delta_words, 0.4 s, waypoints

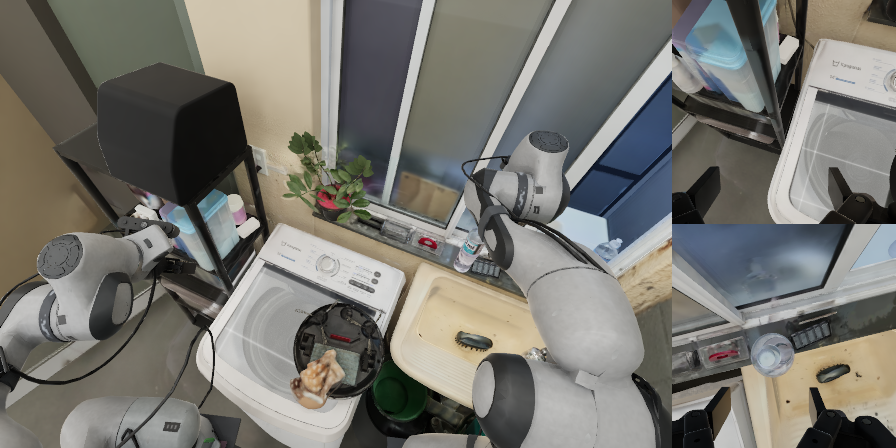R 471 699 592, 16 96 23, 77 3 -64, 68. L -391 728 443, 5 87 49, 99 2 -14, 88. Camera 1315, 3 78 63, 100 -3 0

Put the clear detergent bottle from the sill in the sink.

R right 5 up 1 away 19 tipnear 2 cw 1 close 1
